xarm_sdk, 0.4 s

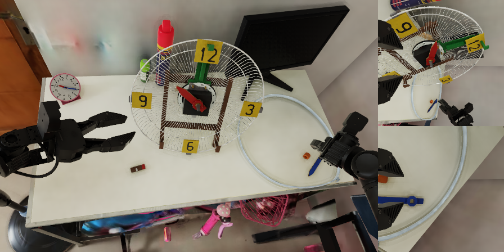R 437 -680 75, 33 -41 -85, -71 -70 7, 44. L 476 16 280, 35 -86 -36, -93 -37 0, 45. Camera 158 -11 893, 44 -20 -87, -15 -98 14
right.set_servo_cartesian([436.6, -680.3, 74.5, 175.5, -31.6, -43.3])
right.set_gripper_position(347)
left.set_servo_cartesian([476.3, 16.1, 279.6, -179.4, -68.8, -68.6])
left.set_gripper_position(354)

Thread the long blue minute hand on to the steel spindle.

right.set_servo_cartesian([432.1, -701.9, 74.2, 178.1, -30.6, -47.3])
left.set_servo_cartesian([476.4, 16.3, 279.4, -179.4, -68.8, -68.6])
left.set_gripper_position(356)
